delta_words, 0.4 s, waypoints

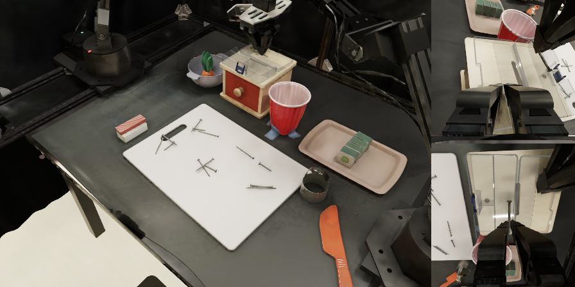R 115 458 782, -4 100 4, 68 0 74, 2. L 119 495 853, 24 58 -78, -79 -35 -51, 0. Camera 619, 0 71 70, 100 0 0

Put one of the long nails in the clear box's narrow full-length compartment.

R left 2 down 10 near 3 cw 2 close 2 L left 5 down 8 near 2 cw 1 tipleft 1
